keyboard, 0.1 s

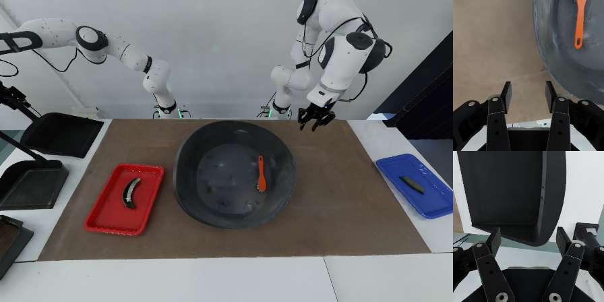R -1025 586 676, 16 99 0, -99 16 -5, 74. L 370 523 508, 1 100 0, -99 1 15, 48. Camera 803, 2 81 58, 100 -3 0

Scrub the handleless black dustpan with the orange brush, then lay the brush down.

R> a1 L> x1
